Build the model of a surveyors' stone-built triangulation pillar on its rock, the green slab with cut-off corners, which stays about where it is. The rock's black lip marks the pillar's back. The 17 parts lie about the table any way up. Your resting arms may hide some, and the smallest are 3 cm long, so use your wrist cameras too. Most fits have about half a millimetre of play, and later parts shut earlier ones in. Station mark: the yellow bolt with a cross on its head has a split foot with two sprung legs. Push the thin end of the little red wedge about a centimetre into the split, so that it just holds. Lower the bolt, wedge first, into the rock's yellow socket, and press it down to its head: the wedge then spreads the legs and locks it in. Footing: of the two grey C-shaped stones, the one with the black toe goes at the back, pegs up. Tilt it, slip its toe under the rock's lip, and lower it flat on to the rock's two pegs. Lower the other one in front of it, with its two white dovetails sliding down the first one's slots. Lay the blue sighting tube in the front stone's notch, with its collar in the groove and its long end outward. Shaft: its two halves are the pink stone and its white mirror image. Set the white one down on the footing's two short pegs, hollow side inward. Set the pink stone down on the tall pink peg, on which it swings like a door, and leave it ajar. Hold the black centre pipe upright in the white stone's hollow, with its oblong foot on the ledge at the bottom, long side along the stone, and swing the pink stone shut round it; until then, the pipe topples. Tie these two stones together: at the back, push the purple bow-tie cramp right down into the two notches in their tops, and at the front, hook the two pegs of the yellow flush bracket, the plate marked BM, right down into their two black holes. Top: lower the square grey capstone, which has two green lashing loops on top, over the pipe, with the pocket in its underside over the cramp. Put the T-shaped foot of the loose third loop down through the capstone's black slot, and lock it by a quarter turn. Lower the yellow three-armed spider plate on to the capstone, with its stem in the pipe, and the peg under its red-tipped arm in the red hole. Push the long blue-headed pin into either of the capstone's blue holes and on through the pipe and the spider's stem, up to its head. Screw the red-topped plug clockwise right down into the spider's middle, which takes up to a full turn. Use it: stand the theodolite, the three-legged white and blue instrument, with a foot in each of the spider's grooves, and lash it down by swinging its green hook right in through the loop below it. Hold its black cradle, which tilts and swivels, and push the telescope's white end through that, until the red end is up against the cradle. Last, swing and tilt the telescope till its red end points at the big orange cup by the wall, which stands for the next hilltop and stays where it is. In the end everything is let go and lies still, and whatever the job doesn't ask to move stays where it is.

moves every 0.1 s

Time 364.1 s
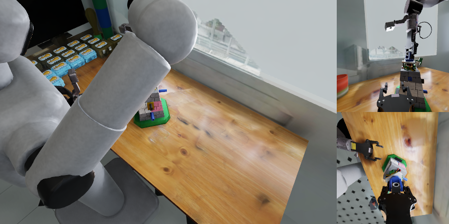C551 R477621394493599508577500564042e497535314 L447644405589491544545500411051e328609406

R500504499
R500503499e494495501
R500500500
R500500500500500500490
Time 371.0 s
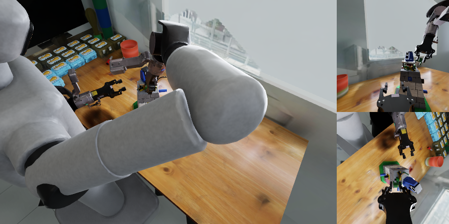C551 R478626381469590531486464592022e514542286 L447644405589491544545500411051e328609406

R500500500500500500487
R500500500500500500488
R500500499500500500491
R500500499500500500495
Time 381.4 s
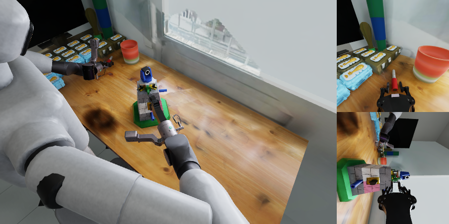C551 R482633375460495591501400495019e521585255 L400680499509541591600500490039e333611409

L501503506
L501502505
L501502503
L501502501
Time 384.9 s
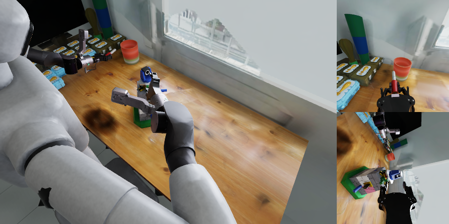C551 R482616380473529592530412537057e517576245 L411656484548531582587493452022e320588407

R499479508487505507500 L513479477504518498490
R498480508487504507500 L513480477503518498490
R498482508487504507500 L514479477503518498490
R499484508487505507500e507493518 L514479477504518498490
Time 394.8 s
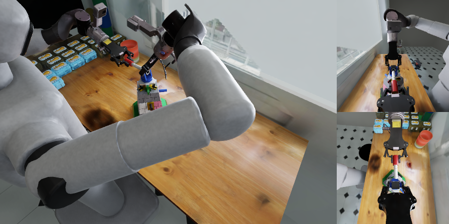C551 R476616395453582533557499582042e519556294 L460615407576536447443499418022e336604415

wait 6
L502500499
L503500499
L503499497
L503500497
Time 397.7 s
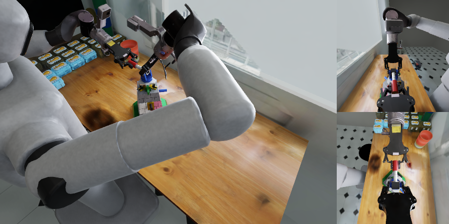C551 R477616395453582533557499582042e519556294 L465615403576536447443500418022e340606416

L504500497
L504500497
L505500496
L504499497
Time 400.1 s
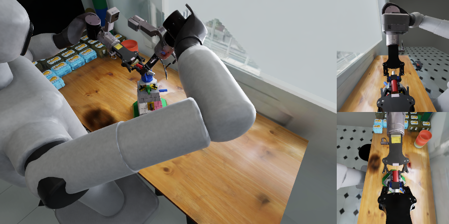C551 R477616395453582534558499582042e519556294 L474616398577537447443499418022e347610417

R498500500 L502499497
R498500500 L502499497
R498500500 L502500497
R497500500 L502500497
R497500500 L501500497
R497501500 L500500500
R497501500
R497500500
R497500500
R497500500
R497500500
R497501500
R497501500 L500501500496500495490
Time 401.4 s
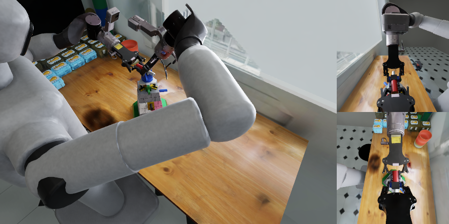C551 R477616395454582534558499582042e519556294 L474616398577535446443500418022e347611416

R497500500 L500502500493500490490
R497500500 L500504499491499488490
R497500500 L500504499491499488490
R497501500 L501504499491500488490
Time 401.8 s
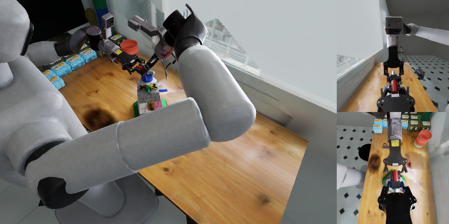C551 R477616395454582534558499582042e519556294 L474617398581516444443500418022e344615413

R498501500 L501504499490500488490
R498500500 L501504499490500488490
R497500500 L501503499490500487490
R497500500 L501502499494500492490
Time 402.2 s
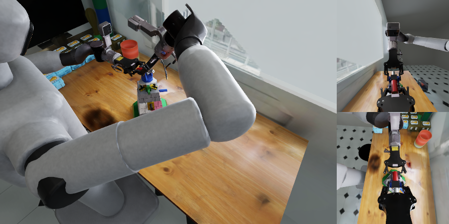C551 R477616395454582534558499582042e519556294 L474618398582495443443499418022e345621409

R498500500
R498500501
R498500501
R497501500
R497501500
R498500500
R498500500
R498500500 L500500499500500500514
R498500500 L500500499500500500510
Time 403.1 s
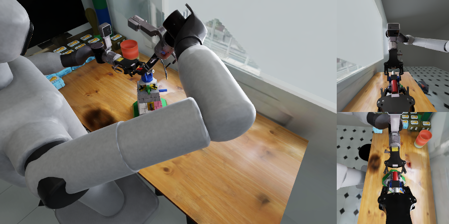C551 R477616395453582533558499582042e519556294 L474618398582493443443499418026e345622408

R498500500 L500500499500500500508
R498500501
R499500501
R499500500
L489485508
L477470517
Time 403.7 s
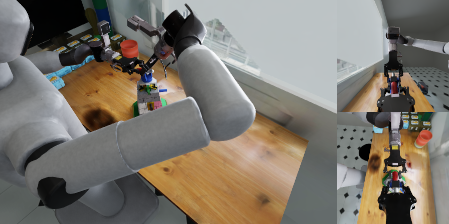C551 R477616395453582533557499582042e519556294 L471614399582492443443498418030e343620409

L471464522
L471465521
L483480513
L494495505
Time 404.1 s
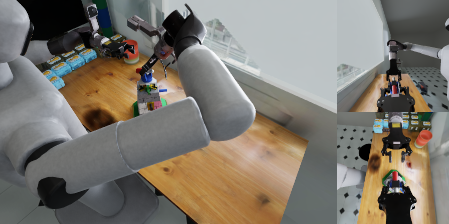C551 R477616395453582533557499582042e519556294 L463603406582493443443499418030e336612410

hold
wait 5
R499500500500506500490
R499500500500513500490
R500500500500516500490
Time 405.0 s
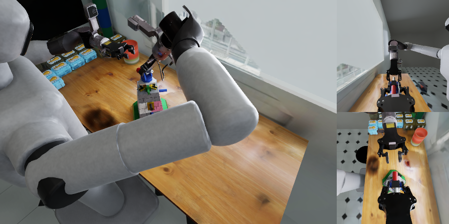C551 R477616395458582539567500574042e520556292 L463603406582493443443499418030e336612410

R500500500500516500490
R499500499500516500490
R499500499500516500490
R499500499500516500490
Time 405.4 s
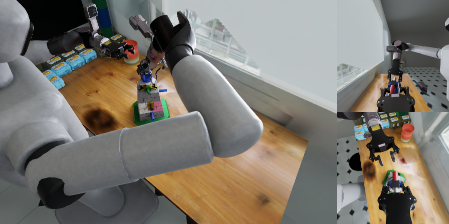C551 R477616396469582548584500555042e521559288 L463603406582493443443499418030e336612410

R499500499500516500490
R499500499500515500490
R499500499500515500490
R499500499500509500490
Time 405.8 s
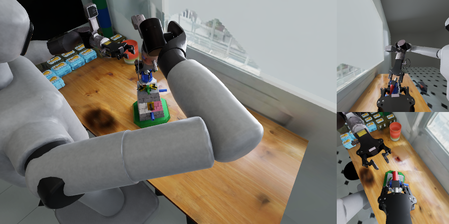C551 R477616396480582554594500535042e522561287 L463603406582493443443499418030e336612410

Re498494499
Re498494499
hold
hold
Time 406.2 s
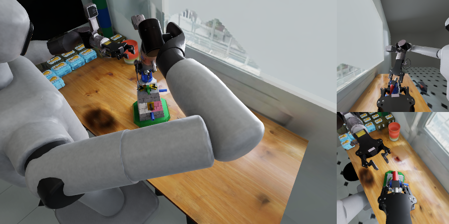C551 R477616395481582554594500534042e521560287 L463603406582493443443499418030e336612410

hold
R499500500500499500516
R499500500500499500516
R499500500500500500515
R500499500500500500505
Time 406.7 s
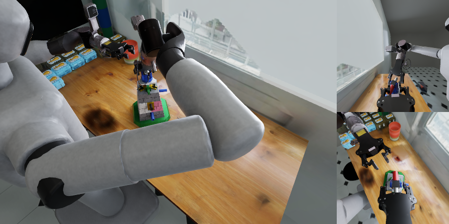C551 R477616395480582554594500535057e521559287 L463603406582493443443499418030e336612410

hold
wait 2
R501486497
R502472493
R508469490
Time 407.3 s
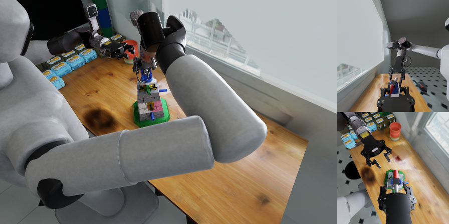C551 R477611393480583553594500535057e521557285 L463603406582493443443499418030e336612410

R512475487
R516486483e497490474
R515492483e497490474
R516496484
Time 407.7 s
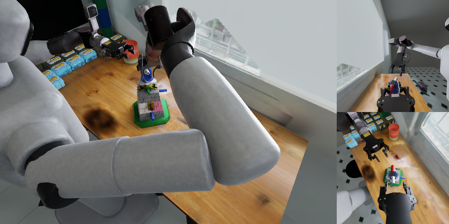C551 R483606386480582553594500535057e520554276 L463603406582493443443499418030e336612410

R508497491
R506498493
R506499492e496492488
R507499492e495490487
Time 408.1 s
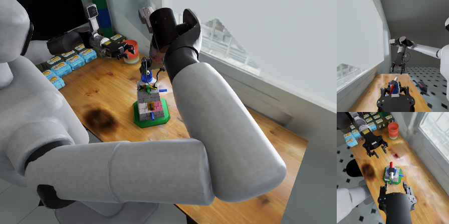C551 R486606383480582553594500535057e520554272 L463603406582493443443499418030e336612410

R507498493
R506498494
R505498495
R504499495e496493492
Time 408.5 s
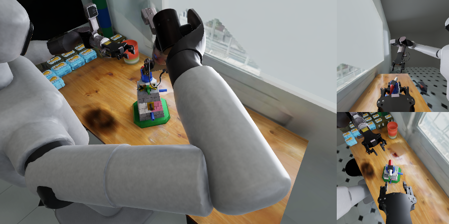C551 R488605381480582553594500535057e519553268 L463603406582493443443499418030e336612410

R504499495e495491492
R503498497
R501498499
hold
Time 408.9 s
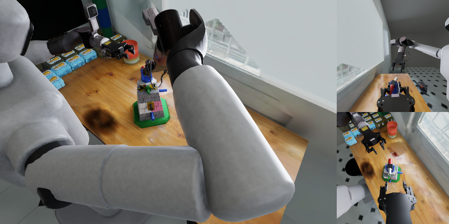C551 R489605380480582553594500535057e518551267 L463603406582493443443499418030e336612410

hold
hold
hold
hold
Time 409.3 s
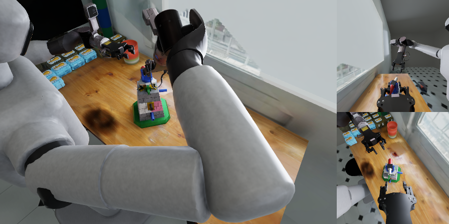C551 R489605380480582553594500535057e518551267 L463603406582493443443499418030e336612410

hold
hold
hold
hold
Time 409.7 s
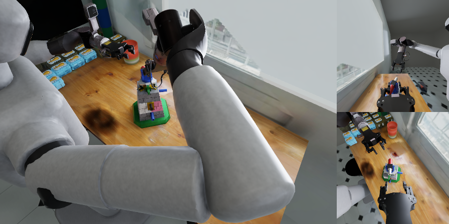C551 R489605380480582554594500535057e518551267 L463603406582493443443499418030e336612410

hold
hold
hold
hold
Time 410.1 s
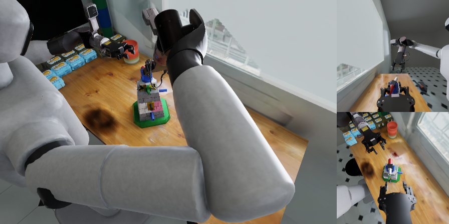C551 R489605380480582554594500535057e518551267 L463603406582493443443499418030e336612410

done
